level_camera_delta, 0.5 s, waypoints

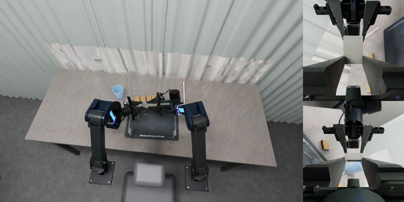R -26 960 494, -98 20 8, -13 -83 54, 32. L -67 971 502, 84 19 50, 13 84 -53, 31. Camera 1161, 0 88 48, 100 0 0

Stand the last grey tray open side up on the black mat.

R505502500507497499489 L501499500500501500512
